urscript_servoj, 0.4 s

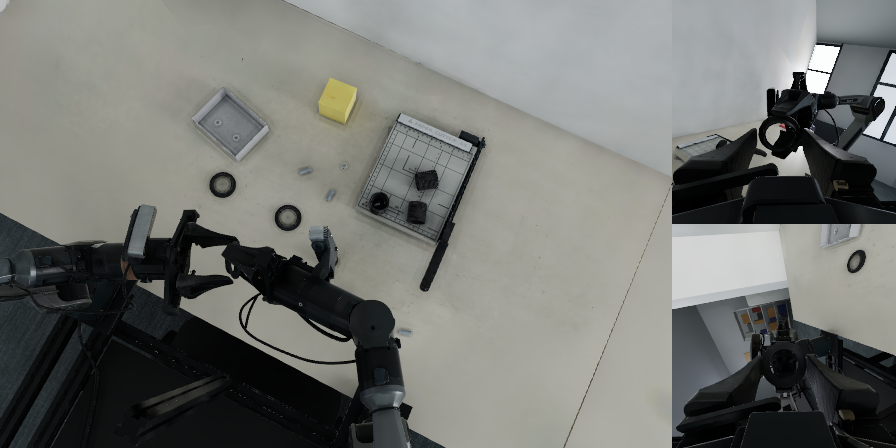R joints 33 69 -45 87 54 -4, 158 14 310, 1 96 -27, -19 -26 -95, 55. L joints -49 59 -11 20 -57 -31, 151 35 308, 42 -89 18, -89 -36 27, 56. Camera 130 -156 1101, 17 8 -98, 43 -90 0
servoj([0.5794, 1.2011, -0.7824, 1.5117, 0.9501, -0.0755]) # right
rq_move(115) # right
servoj([-0.8483, 1.0351, -0.1951, 0.3552, -0.9879, -0.5351]) # left
rq_move(111) # left

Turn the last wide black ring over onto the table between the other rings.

servoj([0.5796, 1.1999, -0.7816, 1.5112, 0.9482, -0.0742]) # right
rq_move(148) # right
servoj([-0.8680, 1.0397, -0.1941, 0.3277, -0.9746, -0.5213]) # left
rq_move(182) # left
